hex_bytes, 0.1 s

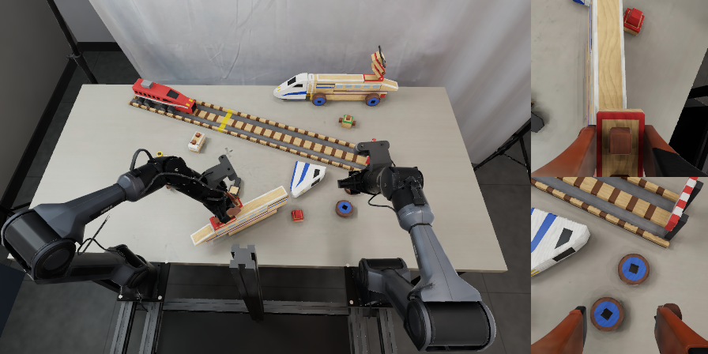R 240 731 413, -4 87 50, 100 0 8, 51. L -98 759 358, 53 85 2, 41 -24 -88, 31. Camera 903, -1 86 50, 100 2 0

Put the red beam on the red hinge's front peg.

8008008008008008007D08048067FB800800800D2B
